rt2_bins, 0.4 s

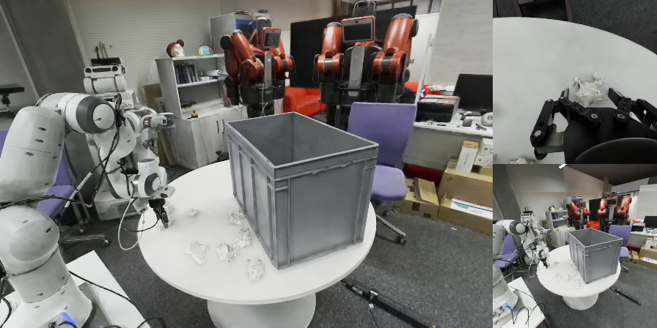R 444 244 8, 0 0 -100, 15 99 0, 86. Camera 57 -757 742, 64 65 -41, 68 -73 -7

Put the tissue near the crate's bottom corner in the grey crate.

0 128 128 128 128 128 128 1
